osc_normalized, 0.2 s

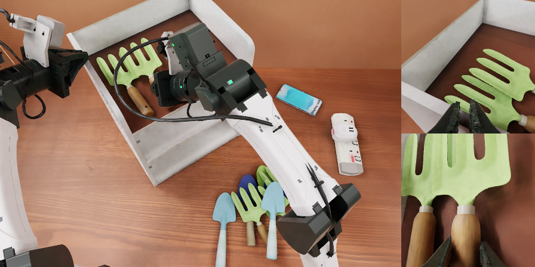R 402 133 341, 42 66 -63, 53 -74 -42, 21. L 421 284 414, 80 -46 -39, -50 -86 -1, 7. Camera 4 7 861, 48 5 -87, 4 -100 -3

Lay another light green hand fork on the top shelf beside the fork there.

[0.004, 0.002, -0.007, -0.012, 0.015, -0.011, 0.23, 0.000, 0.000, 0.000, 0.000, 0.000, 0.000, 0.87]
